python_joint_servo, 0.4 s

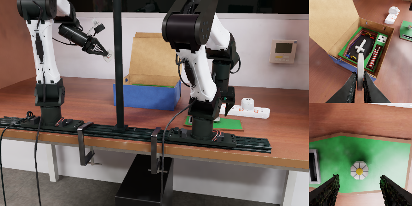R joints -20 53 26 -49 -5 -20, 160 -293 49, 26 0 -96, 0 -100 0, 55. L joints 12 84 68 -58 56 71, 317 178 220, 34 -78 -53, -92 -40 0, 7. Camera -749 -257 367, 93 19 -31, 20 -98 1
right.servo_j([-0.356, 0.922, 0.451, -0.850, -0.090, -0.354])
right.gripper.move(0.055)
left.servo_j([0.211, 1.472, 1.187, -1.006, 0.983, 1.238])
left.gripper.move(0.007)

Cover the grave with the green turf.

right.servo_j([-0.336, 0.987, 0.420, -0.765, -0.082, -0.333])
left.gripper.move(0.000)
